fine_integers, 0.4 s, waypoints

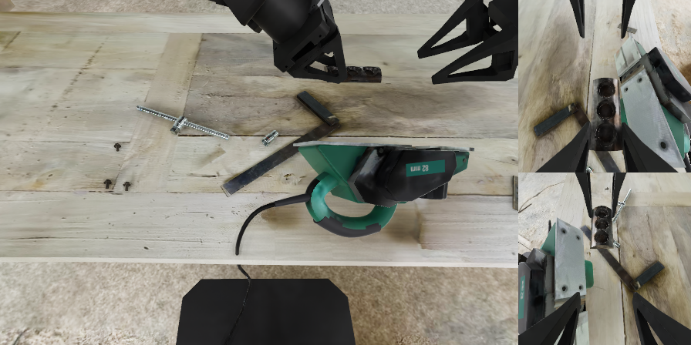R 503 -217 219, 0 78 -62, 100 -1 -1, 53. L 498 -82 216, 0 -75 -66, -100 0 1, 31. Base. Camera 217 24 416, 50 0 -87, 0 -100 0
50327,-21718,21940,-16938,-16691,-8127,5318,49831,-8241,21576,17230,-17166,7684,3103,0,0,0

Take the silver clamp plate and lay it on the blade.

50074,-14567,21079,-16916,-16889,-8188,5400,49830,-8242,21581,17227,-17167,7687,1824,0,0,0
